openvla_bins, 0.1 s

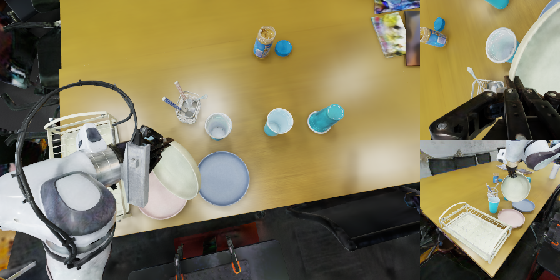R -112 6 570, 58 -26 77, -14 90 41, 4. Camera 864, -2 -22 -98

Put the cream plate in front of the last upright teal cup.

139 129 131 126 128 135 0
